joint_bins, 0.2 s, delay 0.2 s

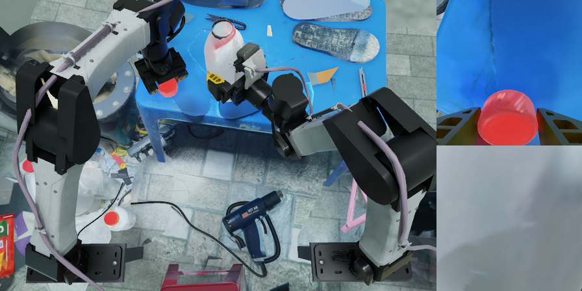R joints 30 121 46 72 -13 1, 427 -21 613, 73 68 -5, 68 -73 -4, 78. L joints -24 138 118 -70 0 -51, 425 127 528, -2 1 -100, 47 -88 -1, 47. Camera 52 -13 1223, 29 1 -96, -1 -100 -2

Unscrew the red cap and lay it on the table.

128 129 128 129 128 128 255 128 128 128 128 128 128 184
